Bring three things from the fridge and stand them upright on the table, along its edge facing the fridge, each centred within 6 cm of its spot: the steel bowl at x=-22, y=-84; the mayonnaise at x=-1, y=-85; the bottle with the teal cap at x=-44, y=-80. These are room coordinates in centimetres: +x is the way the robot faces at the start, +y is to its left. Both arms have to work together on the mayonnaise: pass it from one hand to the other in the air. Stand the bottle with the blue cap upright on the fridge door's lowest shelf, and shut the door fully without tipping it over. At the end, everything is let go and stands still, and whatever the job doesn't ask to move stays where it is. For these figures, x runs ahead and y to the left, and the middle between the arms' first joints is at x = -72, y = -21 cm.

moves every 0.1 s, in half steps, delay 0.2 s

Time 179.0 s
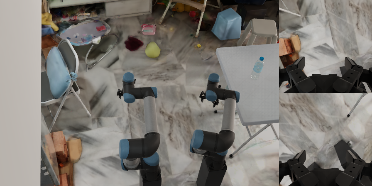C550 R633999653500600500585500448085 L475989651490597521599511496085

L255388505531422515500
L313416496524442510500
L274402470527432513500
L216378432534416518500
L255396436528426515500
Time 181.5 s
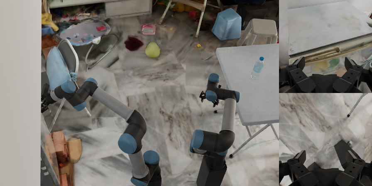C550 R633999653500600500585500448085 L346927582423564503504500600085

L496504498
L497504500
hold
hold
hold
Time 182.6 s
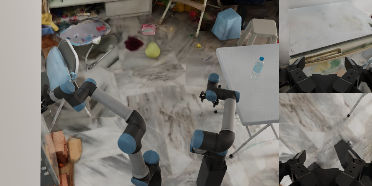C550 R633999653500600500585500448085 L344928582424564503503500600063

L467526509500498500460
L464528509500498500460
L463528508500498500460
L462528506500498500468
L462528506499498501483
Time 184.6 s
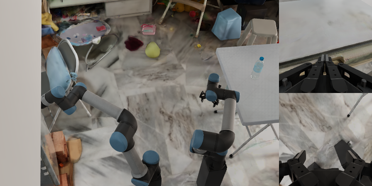C550 R633999653500600500585500448085 L328944586423564501501499600001

L527510508499502499499
L534510512497504497499
L541510516497506497499
L545510518497506497499
L546510519497508497499
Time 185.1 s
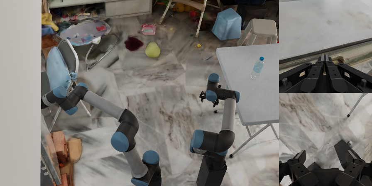C550 R633999653500600500585500448085 L331944587423563502502499600001

L548510521497508497499
L549510522497508497499
L549510522499508499499
L543510519500508497499
L543510522500508497499
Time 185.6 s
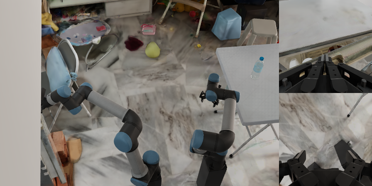C550 R633999653500600500585500448085 L337944590423563504505500600001

L542510524499508496499
L543510525497508497499
L545510526497508497499
L546510528497508497499
L546510528497508497499
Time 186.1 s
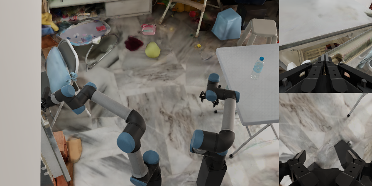C550 R633999653500600500585500448085 L344944593423563507509499600001

L546510528497508497499
L541510525497506497499
L539510526499506499499
L539510529499506499499
L540510531499508499499
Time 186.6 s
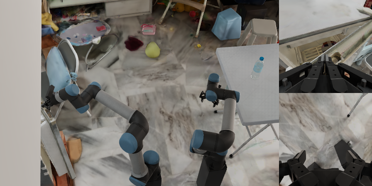C550 R633999653500600500585500448085 L350944597423563510512500599001

L542510532497508497499
L540510533497508497499
L542510535497508497499
L542510535497508497499
L538510530497506497499
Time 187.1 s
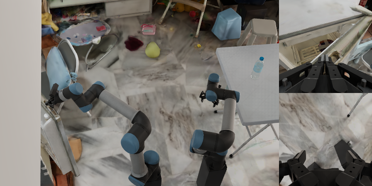C550 R633999653500600500585500448085 L355943602424563513516500599001

L536510532500506497499
L535510533500506497499
L536510535499508499499
L536510538497508497499
L537510539497508497499
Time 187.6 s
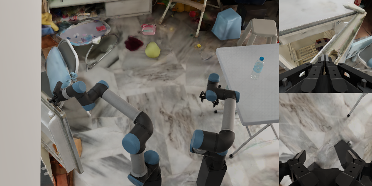C550 R633999653500600500585500448085 L360943607424563515519499598001

L537510539497508497499
L537510539497508497499
L533510535497508497499
L532510536497508497499
L530510537499506499499
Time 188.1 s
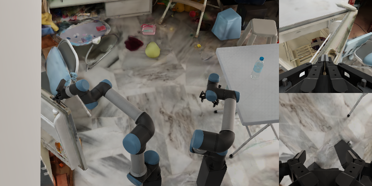C550 R633999653500600500585500448085 L365943612425563518522500597001

L530510537499506499499
L530510540499506499499
L532510542497508497499
L532510542497508497499
L532510545497508497499
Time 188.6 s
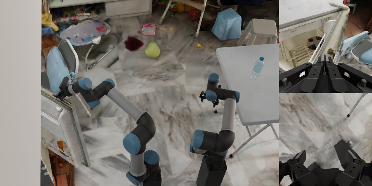C550 R633999653500600500585500448085 L369943618425563520526500597001

L528510537497508497499
L526510539497506497499
L526510539497506497499
L526510542499506499499
L526510544499508499499
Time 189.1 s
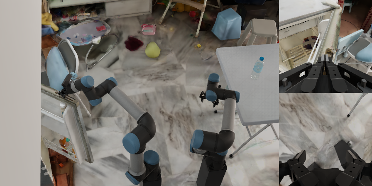C550 R633999653500600500585500448085 L372943623426563523529500596001

L526510544499508499499
L526510544497508497499
L525510546497508497499
L523510542497508497499
L522510543497508497499
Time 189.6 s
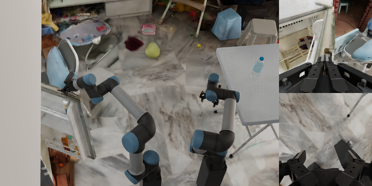C550 R633999653500600500585500448085 L375943630427563525532499595001

L519512543497508497499
L517512547497508497499
L517512550497508497499
L516512551497508497499
L517510553497508497499
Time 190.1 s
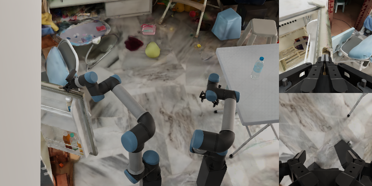C550 R633999653500600500585500448085 L378943636428563528536499593001

L517510553497508497499
L516512546499506499499
L515512547499506499499
L512512547499506499499
L512512550497508497499
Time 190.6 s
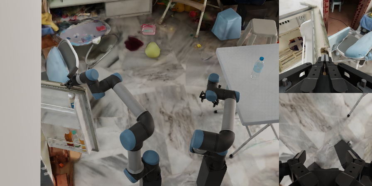C550 R633999653500600500585500448085 L380942643429563530539499592001

L512512553497508497499
L510512554496508498499
L510512554496508498499
L510512557496508498499
L509512550497508497499
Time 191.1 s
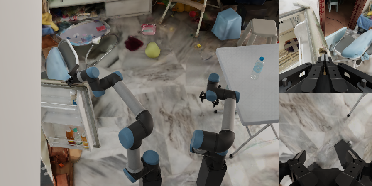C550 R633999653500600500585500448085 L381942649430563533542499591001

L509512550497508497499
L506512550497508497499
L506512552497508497499
L505512554499510499499
L504512557497510500499
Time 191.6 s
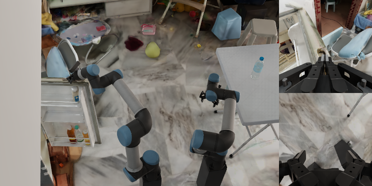C550 R633999653500600500585500448085 L382942656431564535544499590001

L504512557497510500499
L504512557496510498499
L505512551497508497499
L503512552497508497499
L502512551497508497499
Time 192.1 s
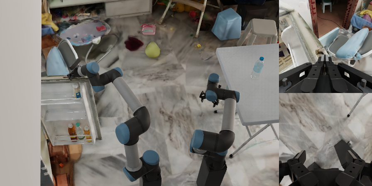C550 R633999653500600500585500448085 L382942664432563537548500588001

L499512554497508497499
L499512557497508497499
L499512557497510497499
L499512557499510499499
L499512557497510500499
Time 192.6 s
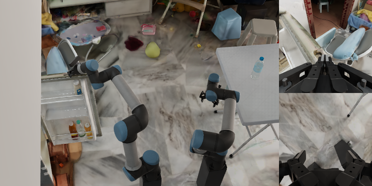C550 R633999653500600500585500448085 L381942670433564539550499586001

L499512551497508500499
L498512552496508498499
L495512552497508497499
L493512554497508497499
L492512555497510497499
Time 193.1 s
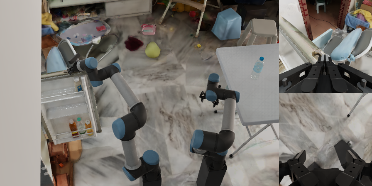C550 R633999653500600500585500448085 L380942677435563541553500585001

L492512555499510499499
L492514555499510499499
L492514555499510499499
L493514551499508499499
L492514549496508498499
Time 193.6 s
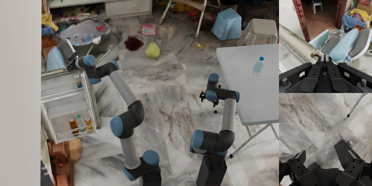C550 R633999653500600500585500448085 L378942684436563544556499583001

L489514549496508498499
L488514551496508498499
L486514552497510497499
L485514553497510497499
L485514553497510497499
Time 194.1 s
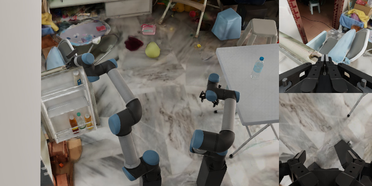C550 R633999653500600500585500448085 L375942691438563546559500580001

L483514552497510497499
L486514546499508499499
L485514545499508499499
L485514542497508500499
L488514537496506498499
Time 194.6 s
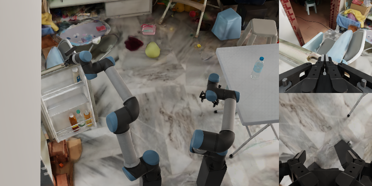C550 R633999653500600500585500448085 L373942697440563548562499578001

L488514531496506498499
L494510523
L497506517
L501498510
L503490506
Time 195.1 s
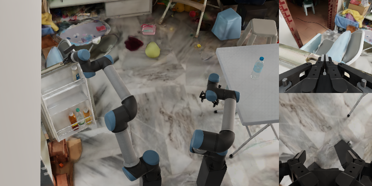C550 R633999653500600500585500448085 L370942701441564549564500577001

L506482497499502499515
L509476492499500499515
L513474485500500500530
L515474480500500500530
L516472476500500500533
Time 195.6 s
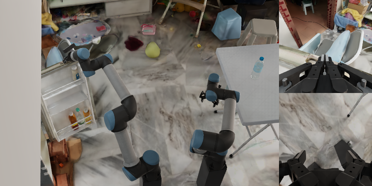C550 R633999653500600500585500448085 L371940701442565549564500576013

L519468474500500500530
L520466472500500500532
L520466469500500500530
L517472475500500500517
L513480482500500500515
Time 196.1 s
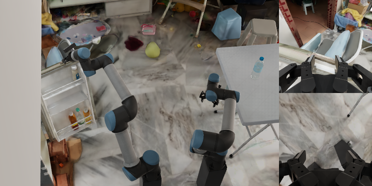C550 R633999653500600500585500448085 L373937698442565549564500577053

L510486487
L506490492
L506490494
L506492494
L504492496
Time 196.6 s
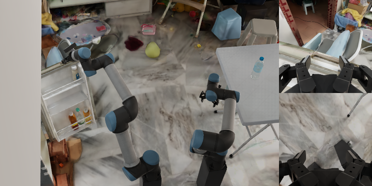C550 R633999653500600500585500448085 L374935696442565549564500577061

L503494497
L501496499
hold
hold
hold
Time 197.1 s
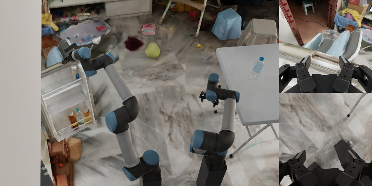C550 R633999653500600500585500448085 L375934696442565549564500577061

L500502500501502501500
L503508494503506503500
L507514487506510503500
L515524475510516504500
L522534462513520505500
L532544447515526507500
L542552432518530510500
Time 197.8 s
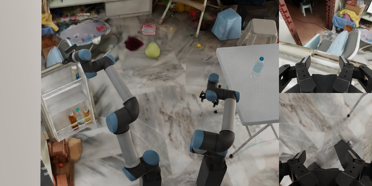C550 R633999653500600500585500448085 L376937694444562555569498572061

L554560420520532512500
L563564412520532515500
L568566407518530516500
L570562411517528514500
L564554419514524514500
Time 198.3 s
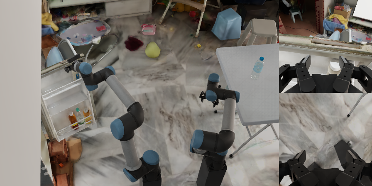C550 R633999653500600500585500448085 L384945682450553569580496560061

L551542437510518510500
L533528457507512507500
L519518474504506504500
L509510486
L503506492
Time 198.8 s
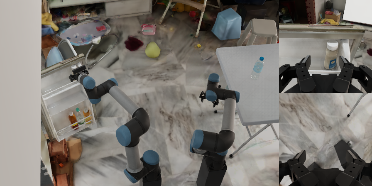C550 R633999653500600500585500448085 L392951674454546576585498553061

L500504494
L500502497
hold
hold
hold
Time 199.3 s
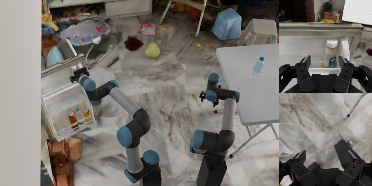C550 R633999653500600500585500448085 L392951673454546576585498553061

hold
L487504532501500501500
L463518602508500506500
L443536671514500509500
L439546691515500510500
L453540656513500507500
L469532607508500503500
L485520562
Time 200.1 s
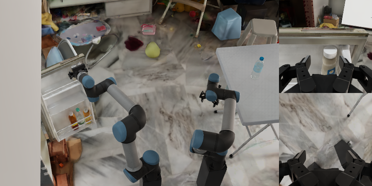C550 R633999653500600500585500448085 L385955693452539579585498552061

L492514532
L495510518
L497508511
L498506507
L500504506
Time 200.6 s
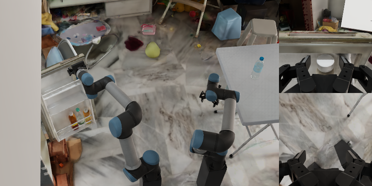C550 R633999653500600500585500448085 L384957698452538579585498552061

hold
hold
hold
hold
hold
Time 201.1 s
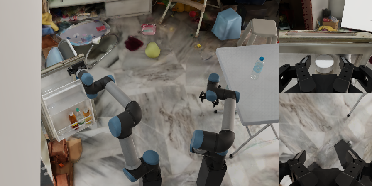C550 R633999653500600500585500448085 L384958699452538579585497552061

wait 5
L500498497500500500460
L500498497500500500460
L500498497500500500460
hold
L499498499500500500460
L500498500500500500465
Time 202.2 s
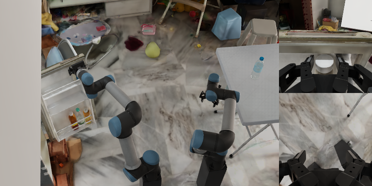C550 R633999653500600500585500448085 L384957699452538579585497552035

L500498500500500500465
L500498500501500501465
hold
hold
hold
hold
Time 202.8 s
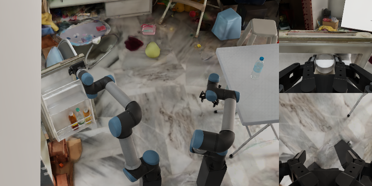C550 R633999653500600500585500448085 L384957699452538579585498552035

L502500496503500503490
L504502493506500503490
L510502482514500509490
L515500475521500513490
L519496468527500516490
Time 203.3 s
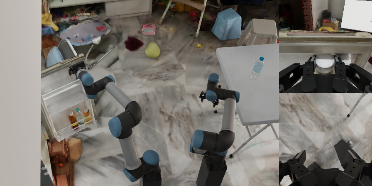C550 R633999653500600500585500448085 L384957698452535580585498552035

L522494465528498518490
L519486468524498513490
L516476473518500510490
L512468480511500506490
L507460485506500503490
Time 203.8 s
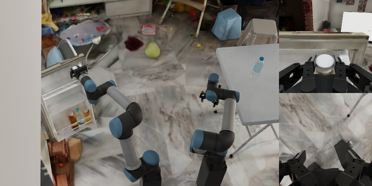C550 R633999653500600500585500448085 L387956694449522583585498552035

L506456489
L506454489
L504450490
L504450490
L506450489
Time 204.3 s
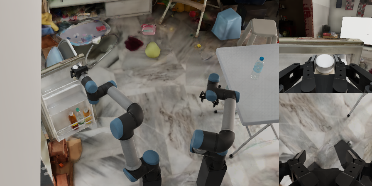C550 R633999653500600500585500448085 L388951691449519584585498552035

L506452486
L509456480497500497490
L512458475494500497490
L513462471493500496490
L515464466492500494490
